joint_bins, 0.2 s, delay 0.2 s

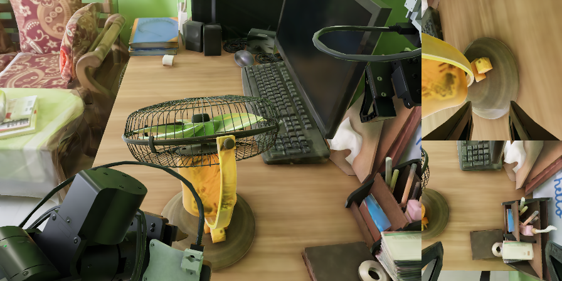R joints -13 78 98 -84 -7 -11, 277 -271 305, 45 2 -89, 1 -100 -2, 98. L joints -42 50 30 -25 4 69, 194 39 122, 48 -52 -71, -74 20 -64, 36. Camera -53 -11 560, 74 -1 -67, -2 -100 -1

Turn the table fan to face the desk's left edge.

128 128 128 128 128 128 255 155 135 117 156 171 104 93
